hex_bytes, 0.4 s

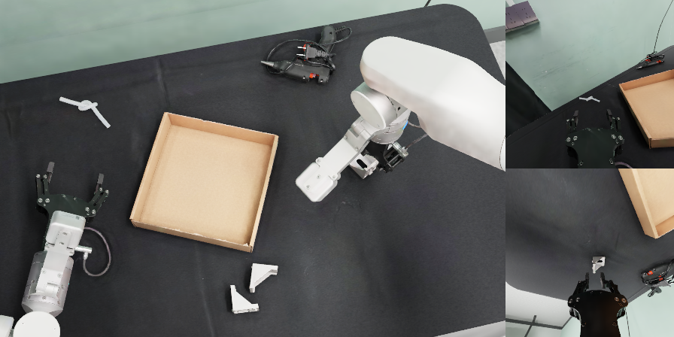R 193 890 388, 10 99 8, -64 0 77, 28. L -281 898 354, 7 13 99, 93 34 -11, 70. Camera 976, 0 92 38, 100 0 0

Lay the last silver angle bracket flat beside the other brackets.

7C98138017F67937BC987800800800800800800000
